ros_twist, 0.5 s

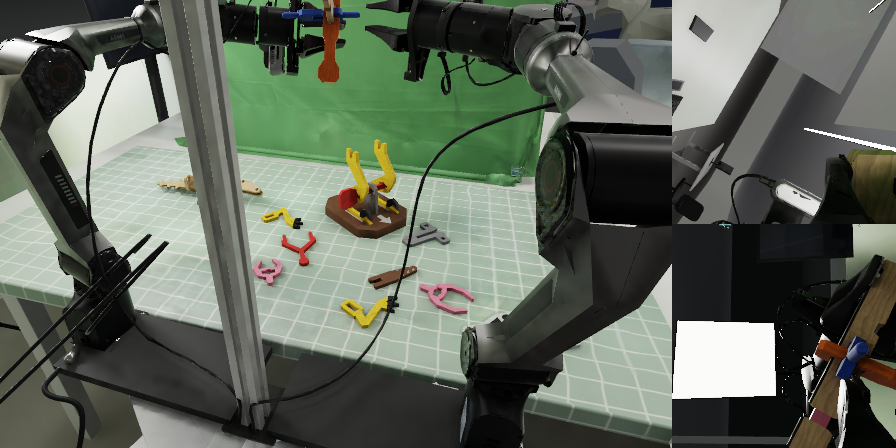R 260 -68 454, 44 90 2, 1 2 -100, 23. L 345 17 415, 40 -91 -13, 48 9 87, 24. Camera -390 -207 531, 81 25 -54, 29 -96 0

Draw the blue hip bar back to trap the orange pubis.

right_twist: {linear: {x: 0.008, y: 0.016, z: -0.001}, angular: {x: 0.00, y: 0.00, z: 0.00}}
right_gripper: {position: 0.023}
left_twist: {linear: {x: 0.000, y: 0.000, z: 0.000}, angular: {x: 0.00, y: 0.00, z: 0.00}}
left_gripper: {position: 0.000}
